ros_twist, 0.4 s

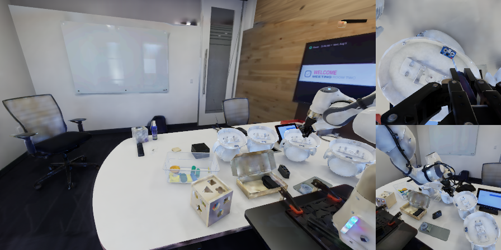R 493 -393 265, 29 -29 -91, 32 93 -19, 14. Camera -150 634 655, 89 -29 -35, -29 -96 3

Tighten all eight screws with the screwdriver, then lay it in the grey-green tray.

twist: {linear: {x: 0.001, y: -0.001, z: -0.001}, angular: {x: 0.00, y: 0.00, z: 0.00}}
gripper: {position: 0.000}
